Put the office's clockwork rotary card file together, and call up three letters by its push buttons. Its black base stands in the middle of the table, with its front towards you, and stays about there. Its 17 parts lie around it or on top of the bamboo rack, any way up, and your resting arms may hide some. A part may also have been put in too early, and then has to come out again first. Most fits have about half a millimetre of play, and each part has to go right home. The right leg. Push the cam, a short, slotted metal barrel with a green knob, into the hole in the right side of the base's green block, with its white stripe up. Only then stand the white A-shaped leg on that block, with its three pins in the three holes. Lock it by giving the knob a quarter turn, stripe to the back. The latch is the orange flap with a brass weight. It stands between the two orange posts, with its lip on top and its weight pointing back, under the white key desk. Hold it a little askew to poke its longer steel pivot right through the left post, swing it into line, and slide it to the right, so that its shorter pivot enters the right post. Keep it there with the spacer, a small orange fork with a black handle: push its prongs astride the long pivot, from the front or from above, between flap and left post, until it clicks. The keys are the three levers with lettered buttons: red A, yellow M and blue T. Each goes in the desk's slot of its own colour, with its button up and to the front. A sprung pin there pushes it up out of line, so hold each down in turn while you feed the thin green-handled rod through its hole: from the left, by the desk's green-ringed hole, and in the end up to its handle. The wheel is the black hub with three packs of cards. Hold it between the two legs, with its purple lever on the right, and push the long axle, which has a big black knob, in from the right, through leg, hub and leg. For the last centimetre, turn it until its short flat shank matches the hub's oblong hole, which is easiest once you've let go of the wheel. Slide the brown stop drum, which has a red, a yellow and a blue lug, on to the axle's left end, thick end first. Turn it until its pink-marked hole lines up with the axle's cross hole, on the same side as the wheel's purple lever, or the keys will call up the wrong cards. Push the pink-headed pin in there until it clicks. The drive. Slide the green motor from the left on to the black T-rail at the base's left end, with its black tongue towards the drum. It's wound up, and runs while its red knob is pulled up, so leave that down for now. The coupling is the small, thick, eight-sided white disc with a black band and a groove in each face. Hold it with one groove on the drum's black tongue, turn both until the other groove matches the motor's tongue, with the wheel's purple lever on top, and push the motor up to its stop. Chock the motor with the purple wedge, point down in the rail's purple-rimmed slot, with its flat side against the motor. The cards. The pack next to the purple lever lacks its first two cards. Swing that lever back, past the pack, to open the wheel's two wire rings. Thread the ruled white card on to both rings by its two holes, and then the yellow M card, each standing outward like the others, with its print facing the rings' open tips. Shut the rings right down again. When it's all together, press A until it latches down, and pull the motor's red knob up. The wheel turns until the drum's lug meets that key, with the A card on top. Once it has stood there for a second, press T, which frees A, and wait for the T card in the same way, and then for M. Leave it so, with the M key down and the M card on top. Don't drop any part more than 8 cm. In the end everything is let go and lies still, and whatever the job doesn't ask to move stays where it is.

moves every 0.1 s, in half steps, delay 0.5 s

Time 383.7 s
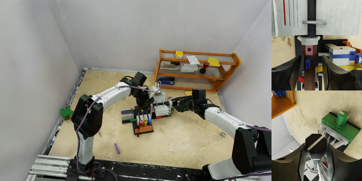C553 R562681367477573565513568428038 L519678357564577502515490402043

R496500496 L457484489495498508500
R496500496 L456466495498500506500
R496500496 L460452501504500502500
R496500496 L474450502508502499500
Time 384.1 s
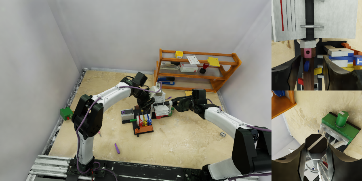C553 R562681367477573565513568428038 L519678357564577501515489402044

R496500496 L486456497508504497500
R496500496 L494464494508504497500
R496500496 L498474494508506497500
R496500496 L498476496508504497500
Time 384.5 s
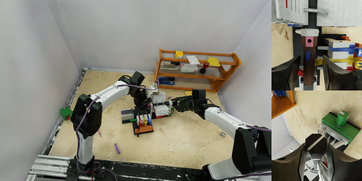C553 R562681367477573565513568428038 L514678357561579499518485403044

R496500496 L500476496508504497500
R496500496 L500476496506504498500
R496500496 L500484496
R496500496 L500496498
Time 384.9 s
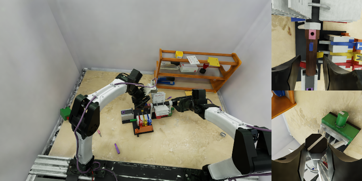C553 R562681367477573565513568428038 L512675357561580500519485403044

R496500496
R496500496
R496500496
R496500496
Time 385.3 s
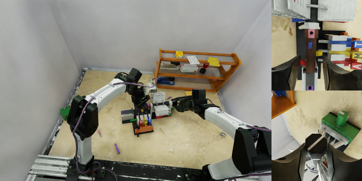C553 R562681367477573565513568428038 L511672357562579501518488402044

R496500496
R496500496
R496500496
R496500496
R496500496
R496500496 L483494493492486503500
R496500496 L465484487486472505500
R496500496 L444470476481458510500
R496500496 L427458469477448512500
R496500496 L417452464475442514500
R496500496 L415456462473442514500
R496500496 L415466460471442516500
